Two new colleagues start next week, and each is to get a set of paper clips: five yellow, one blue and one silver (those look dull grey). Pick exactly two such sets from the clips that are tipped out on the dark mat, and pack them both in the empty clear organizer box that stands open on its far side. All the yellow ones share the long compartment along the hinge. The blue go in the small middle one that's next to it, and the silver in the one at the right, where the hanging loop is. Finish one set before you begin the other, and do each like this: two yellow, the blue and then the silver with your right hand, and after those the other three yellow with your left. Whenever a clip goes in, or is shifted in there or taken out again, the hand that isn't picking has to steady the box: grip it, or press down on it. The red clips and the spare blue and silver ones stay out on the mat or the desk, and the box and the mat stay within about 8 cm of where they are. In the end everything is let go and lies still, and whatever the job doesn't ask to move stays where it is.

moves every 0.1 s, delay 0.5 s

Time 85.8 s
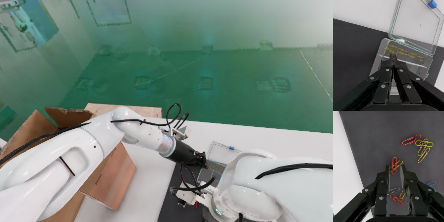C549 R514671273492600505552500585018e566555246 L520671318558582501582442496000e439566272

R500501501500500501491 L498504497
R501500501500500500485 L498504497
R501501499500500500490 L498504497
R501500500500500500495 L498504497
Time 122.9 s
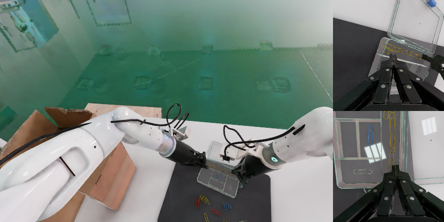C549 R547674310481597518547493588000e568555245 L520671318558582501582442496000e439566272

Re505501498 L498503497
Re505501498 L498503497
Re505500498 L498503497
Re505500498 L498503497
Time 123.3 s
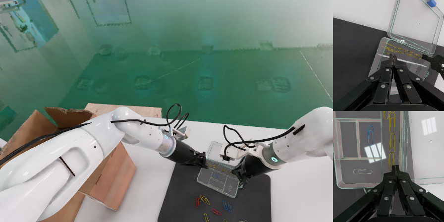C549 R547674310481597518547493588000e568555245 L520671318558582501582442496000e439566272

Re505501498 L498503497
Re505501498 L498503497
Re505500498 L498503497
Re505500498 L498503497
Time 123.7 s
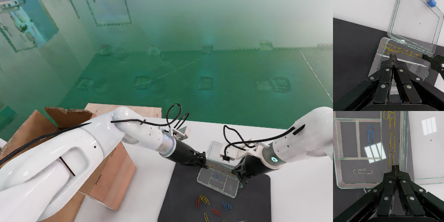C549 R547674310481597518547493588000e568555245 L520671318558582501582442496000e439566272

Re505501498 L498503497
Re505501498 L498503497
Re505500498 L498503497
Re505500498 L498503497
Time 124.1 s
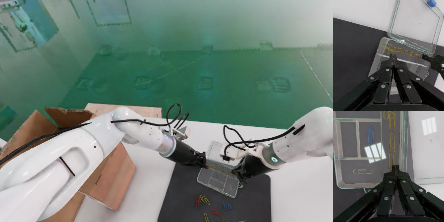C549 R547674310481597518547493588000e568555245 L520671318558582501582442496000e439566272

Re505501498 L498503497
Re505501498 L498503497
Re505500498 L498503497
Re505500498 L498503497
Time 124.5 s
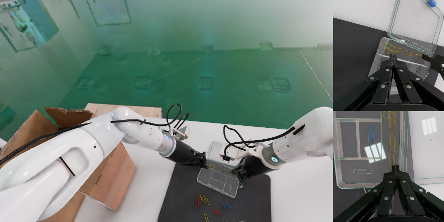C549 R547674310481597518547493588000e568555245 L520671318558582501582442496000e439566272

Re505501498 L498503497
Re505501498 L498503497
Re505500498 L498503497
Re505500498 L498503497
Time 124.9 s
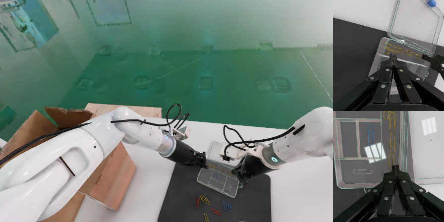C549 R547674310481597518547493588000e568555245 L520671318558582501582442496000e439566272

Re505501498 L498503497
Re505501498 L498503497
Re505500498 L498503497
Re505500498 L498503497
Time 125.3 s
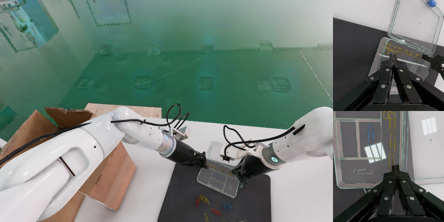C549 R547674310481597518547493588000e568555245 L520671318558582501582442496000e439566272

Re505501498 L498503497
Re505501498 L498503497
Re505500498 L498503497
Re505500498 L498503497
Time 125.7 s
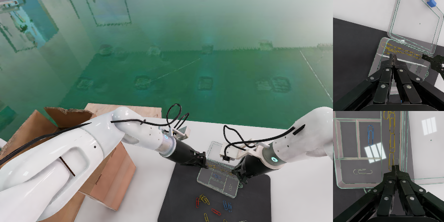C549 R547674310481597518547493588000e568555245 L520671318558582501582442496000e439566272

Re505501498 L498503497
Re505501498 L498503497
Re505500498 L498503497
Re505500498 L498503497
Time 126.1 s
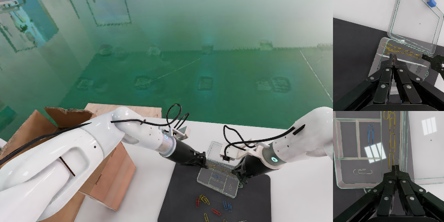C549 R547674310481597518547493588000e568555245 L520671318558582501582442496000e439566272

Re505501498 L498503497
Re505501498 L498503497
Re505500498 L498503497
Re505500498 L498503497
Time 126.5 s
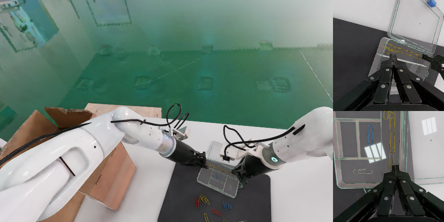C549 R547674310481597518547493588000e568555245 L520671318558582501582442496000e439566272

Re505501498 L498503497
Re505501498 L498503497
Re505500498 L498503497
Re505500498 L498503497
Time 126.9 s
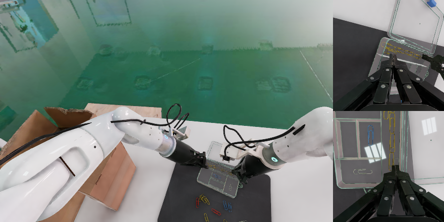C549 R547674310481597518547493588000e568555245 L520671318558582501582442496000e439566272

Re505501498 L498503497
Re505501498 L498503497
Re505500498 L498503497
Re505500498 L498503497
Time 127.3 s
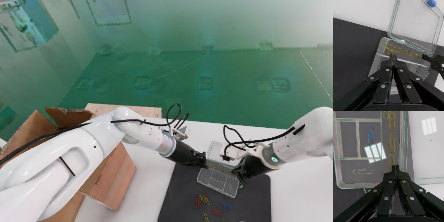C549 R547674310481597518547493588000e568555245 L520671318558582501582442496000e439566272

Re505501498 L498503497
Re505501498 L498503497
Re505500498 L498503497
Re505500498 L498503497
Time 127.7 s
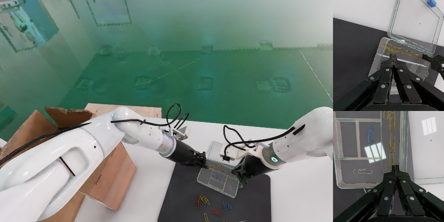C549 R547674310481597518547493588000e568555245 L520671318558582501582442496000e439566272

Re505501498 L498503497
Re505501498 L498503497
Re505500498 L498503497
Re505500498 L498503497
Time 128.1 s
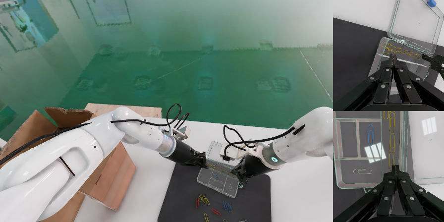C549 R547674311481597518547493588000e568555245 L520671318558582501582442496000e439566272

Re505500498 L498503497
Re505501498 L498503497
Re505501498 L498503497
Re505500498 L498503497
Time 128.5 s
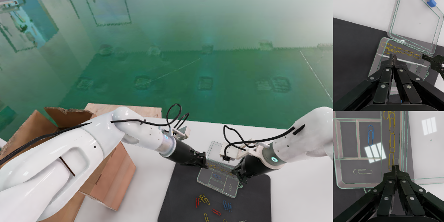C549 R547674310481597518547493588000e568555245 L520671318558582501582442496000e439566272

Re505500498 L498503497
Re505501498 L498503497
Re505501498 L498503497
Re505500498 L498503497
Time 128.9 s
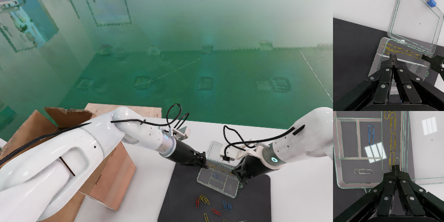C549 R547674310481597518547493588000e568555245 L520671318558582501582442496000e439566272

Re505500498 L498503497
Re505501498 L498503497
Re505501498 L498503497
Re505500498 L498503497
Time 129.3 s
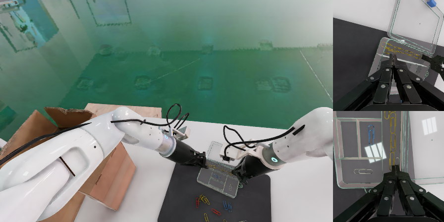C549 R547674310481597518547493588000e568555245 L520671318558582501582442496000e439566272

Re505500498 L498503497
Re505501498 L498503497
Re505501498 L498503497
Re505500498 L498503497
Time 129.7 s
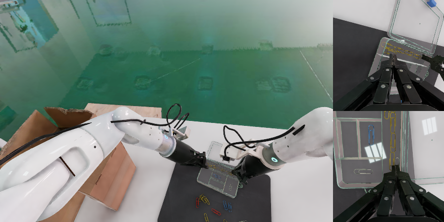C549 R547674310481597518547493588000e568555245 L520671318558582501582442496000e439566272

R500501499501500498500e507501497 L498503497
R500502500502500497500e508502496 L498503497
R502503500 L498503497
R503503499 L498503497
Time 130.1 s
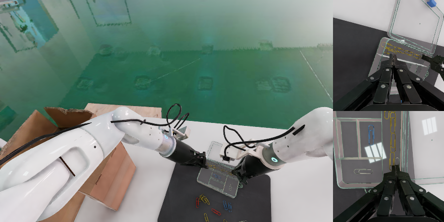C549 R547674310481597518547493588000e568555245 L520671318558582501582442496000e439566272

R501502500 L498503497
R501502500 L498503497
L498503497
L498503497
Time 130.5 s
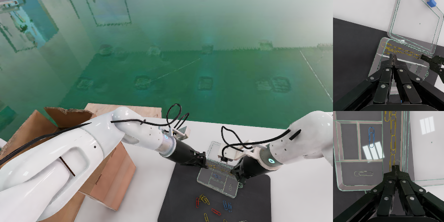C549 R546674310483597519547491588000e570555244 L520671318558582501582442496000e439566272

L498503497
L498503497
L498503497
L498503497
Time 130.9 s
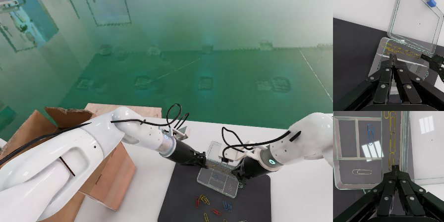C549 R547675311484597519546490588000e570556244 L520671318558582501582442496000e439566272

L498503497
L498503497
L498503497
L498503497
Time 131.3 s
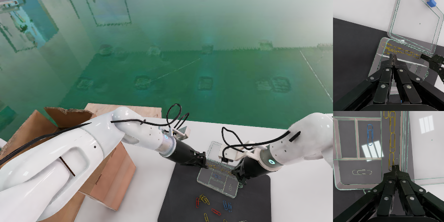C549 R547675311484597519547490588000e570556244 L520671318558582501582442496000e439566272

L498503497
L498503497
L498503497
R500501498 L498503497
R499501498 L498503497
R499502496 L498503497
R499502495 L498503497
R500502494 L498503497
R500502492 L498503497
R501502492 L498503497
R501503492 L498503497
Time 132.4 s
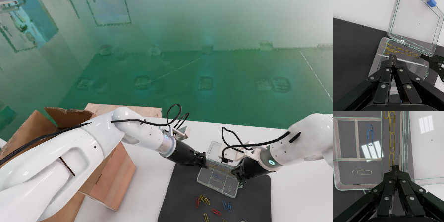C549 R547675311484597520547490588000e571556244 L520671318558582501582442496000e439566272

R502503493 L498503497
R502504493 L498503497
R502504494 L498503497
R502503495 L498503497
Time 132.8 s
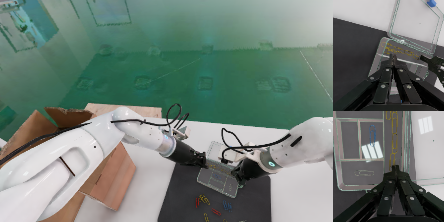C549 R546675310483597520547490588000e573556243 L520671318558582501582442496000e439566272

R502503494 L498503497
R502503494 L498503497
R502503495 L498503497
R502503495 L498503497
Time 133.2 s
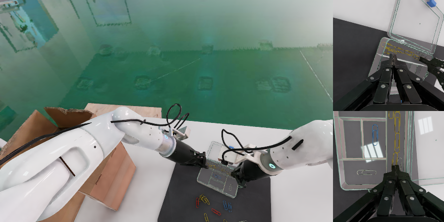C549 R546675309483596520547490588000e574556242 L520671318558582501582442496000e439566272

R500500500500500500500 L498503497
L498503497
L498503497
L498503497
L498503497
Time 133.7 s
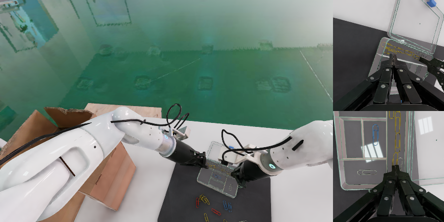C549 R546675309483596520547490588000e574556242 L520671318558582501582442496000e439566272

L498503497
L498503497
L498503497
L498503497
L498503497
L498503497
L498503497
R500499499499501500500 L498503497
R500497499498501500500 L498503497
R502497502 L498503497
R503497505 L498503497
R502498505 L498503497
R500499503 L498503497
R499500502 L498503497
R499501501 L498503497
L498503497
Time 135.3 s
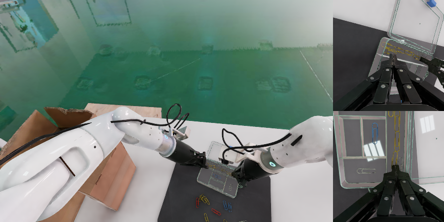C549 R547675309484597519547491588000e572556243 L520671318558582501582442496000e439566272

L498503497
L498503497
L498503497
L498503497
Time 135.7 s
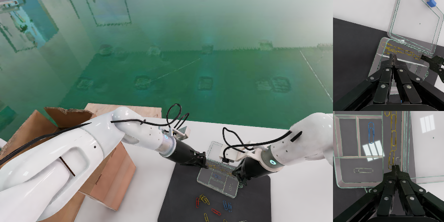C549 R547675310484597519547491588000e571556244 L520671318558582501582442496000e439566272

L498503497
L498503497
L498503497
L498503497
L498503497
L498503497
L498503497
L498503497
L498503497
L498503497
L498503497
R499500499 L498503497
R498500498 L498503497
R498500497 L498503497
R500501495 L498503497
R501502494 L498503497
R501503495 L498503497
R501503494 L498503497
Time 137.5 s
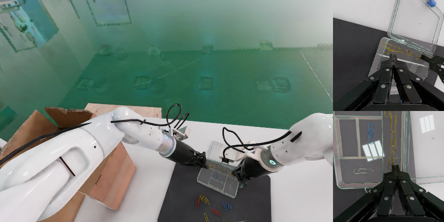C549 R547675310483597519548491588000e571556244 L520671318558582501582442496000e439566272

R501503494 L498503497
R501503493 L498503497
R501503494 L498503497
R502503495 L498503497
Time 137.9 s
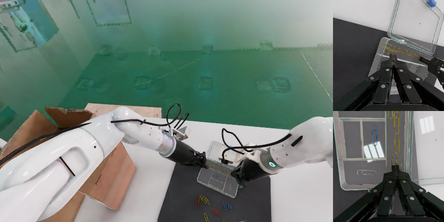C549 R546675309483597519548491587000e573556243 L520671318558582501582442496000e439566272

R502503495 L498503497
R502503495 L498503497
R500500500500500500500 L498503497
L498503497
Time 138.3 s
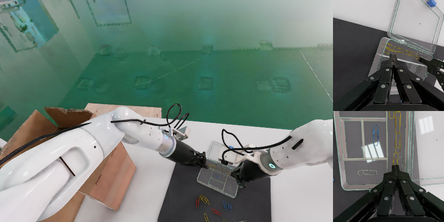C549 R546675309483597520548490587000e574556242 L520671318558582501582442496000e439566272

L498503497
L498503497
L498503497
L498503497
L498503497
L498503497
L498503497
L498503497
L498503497
L498503497
R501498499500500500514 L498503497
R501496499500500500508 L498503497
R501496501501500502506 L498503497
R502497503501500504500 L498503497
R503498504502501506500 L498503497
R502498504502502506500 L498503497
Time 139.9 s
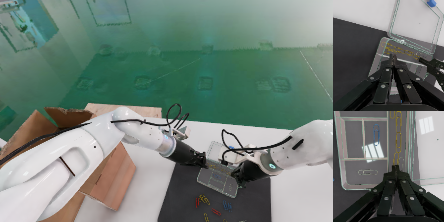C549 R546675308483597520547490588001e574556242 L520671318558582501582442496000e439566272

R502500502501502503500 L498503497
R500500503 L498503497
R499501502 L498503497
R499501501 L498503497
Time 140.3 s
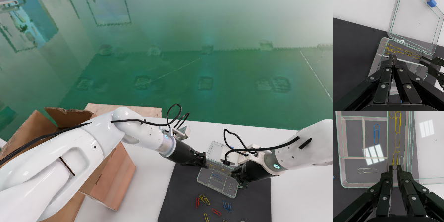C549 R546674309479596521547491588007e576556241 L520671318558582501582442496000e439566272

R499501501 L498503497
R499501501 L498503497
L498503497
L498503497
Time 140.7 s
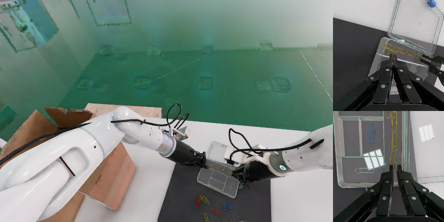C549 R547675309476595522548491587007e577558239 L520671318558582501582442496000e439566272

L498503497
L498503497
L498503497
L498503497
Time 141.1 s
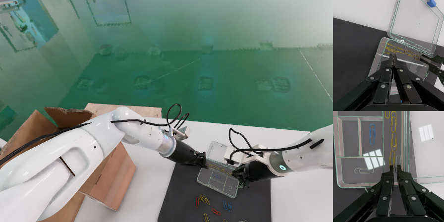C549 R547675309476594522548491587006e577558239 L520671318558582501582442496000e439566272

L498503497
L498503497
R499499500 L498503497
R499497500 L498503497
R497498502 L498503497
R498499503 L498503497
R498500502 L498503497
R499500501 L498503497
R500501500 L498503497
R500501500 L498503497
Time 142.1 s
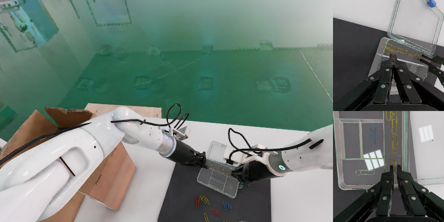C549 R546675310476594523549492587006e577558239 L520671318558582501582442496000e439566272

L498503497
L498503497
L498503497
L498503497
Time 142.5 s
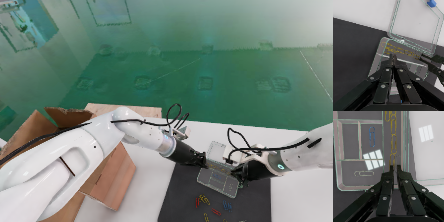C549 R546675310476594523548491587006e577558240 L520671318558582501582442496000e439566272

L498503497
L498503497
L498503497
L498503497
R499501499 L498503497
R499501497 L498503497
R498501495 L498503497
R498501493 L498503497
R498501493 L498503497
R499501494 L498503497
R500501496 L498503497
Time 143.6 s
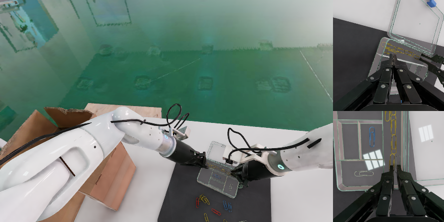C549 R546675310476594523549491587006e577558239 L520671318558582501582442496000e439566272

R501501498 L498503497
R501501498 L498503497
R501501498 L498503497
R500501498 L498503497
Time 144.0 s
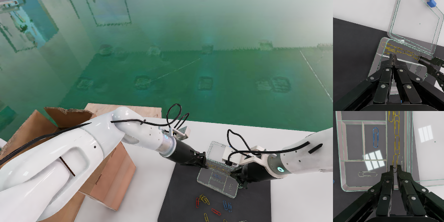C549 R545675309476594523549491587006e579558238 L520671318558582501582442496000e439566272

L498503497
L498503497
L498503497
L498503497
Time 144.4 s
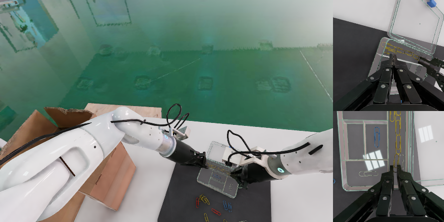C549 R545675308476594523548491587006e579558238 L520671318558582501582442496000e439566272

R502501498 L498503497
R503501497 L498503497
R503501497500500500494 L498503497
R502501498500500500494 L498503497
L498503497
R501501501 L498503497
R498501502 L498503497
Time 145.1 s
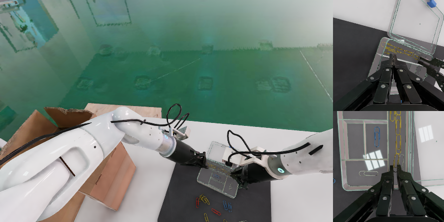C549 R545675308476594523549491587006e579558238 L520671318558582501582442496000e439566272

R496500503 L498503497
R493500505 L498503497
R490500506 L498503497
R486500508 L498503497
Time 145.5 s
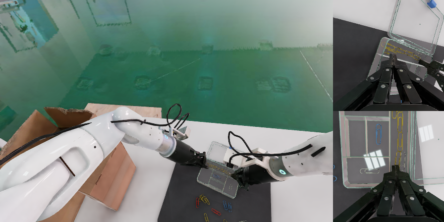C549 R546675307476594523548491587000e580558237 L520671318558582501582442496000e439566272

R484500509 L498503497
R500500500500500500500 L498503497
R500500500 L498503496
R506500497 L499503496
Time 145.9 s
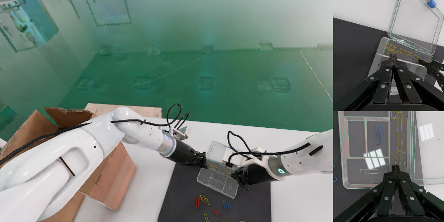C549 R545675307477595522549492587000e579558238 L520671318558582502582442496000e439566272

R505500500 L499503496
R504500500 L499503496
R502500500 L498503496
R502500501 L498503496
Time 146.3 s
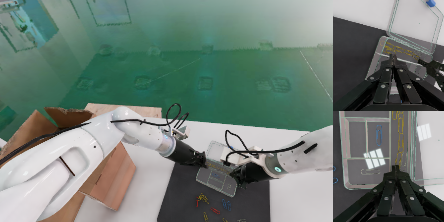C549 R545675308477595522549492587000e578558239 L520671318558582502582442496000e439566272

R502500501 L499503496
R502500501 L498503497
R502497502501502500500 L498503497
R503494502501504501500 L498503496
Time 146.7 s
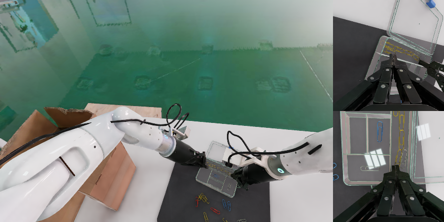C549 R545675307477595522548492587000e579558238 L520671318558582502582442496000e439566272

R500494504 L498503497
R497495507 L498503497
R488495512502500500500 L498503497
R479495516503500501500 L497503497
R476496517504499502500 L498503497
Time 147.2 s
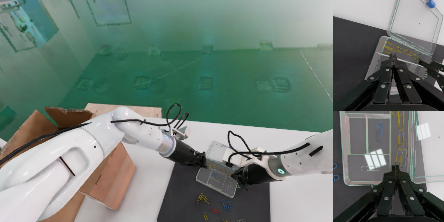C549 R546675307477595522550492586000e580558238 L520671318558582502582442496000e439566272

R478497516503499503500 L498503497
R485499511 L498503498
R488498509 L498503498
R493498506 L497503497
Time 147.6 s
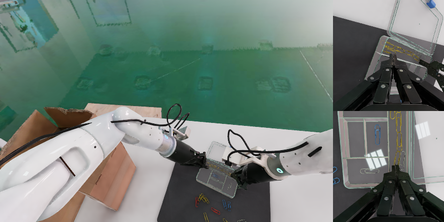C549 R544674308477594523552492585000e579558238 L520671318558582501582442496000e439566272

R495497505 L497503497
R495497505 L497503498
R495497505 L498503498
R495497504 L498503498
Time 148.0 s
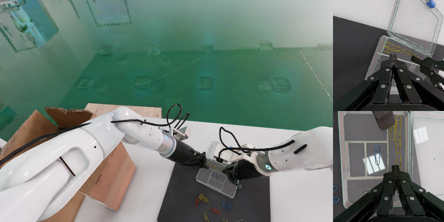C549 R538675312475594525551491585000e576559240 L520671318558582501582442496000e439566272

R495497504 L497503498
R495497504 L497503498
R496497504 L498503498
R497498504 L498503497
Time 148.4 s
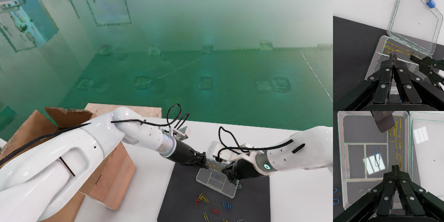C549 R538675312475594525551491585000e575559240 L520671318558582501582442496000e439566272

R498498503 L497503498
R499499502 L497503498
L498503497
L498503498
